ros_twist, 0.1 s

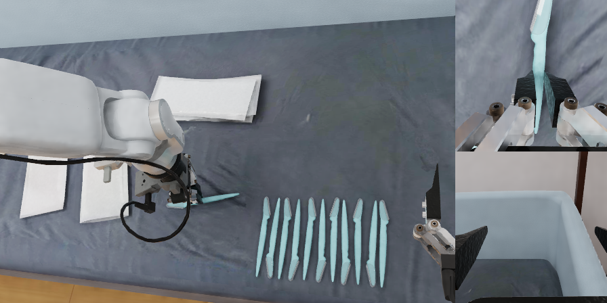R 373 -273 373, 100 3 3, 3 -100 -3, 97. L 451 181 23, -1 0 -100, 97 24 -1, 10. Camera 149 -199 858, 41 34 -84, 16 -94 -30

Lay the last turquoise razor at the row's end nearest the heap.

right_twist: {linear: {x: 0.000, y: 0.000, z: 0.000}, angular: {x: 0.00, y: 0.00, z: 0.00}}
right_gripper: {position: 0.097}
left_twist: {linear: {x: -0.033, y: -0.045, z: 0.111}, angular: {x: 0.00, y: 0.03, z: 0.76}}
left_gripper: {position: 0.000}
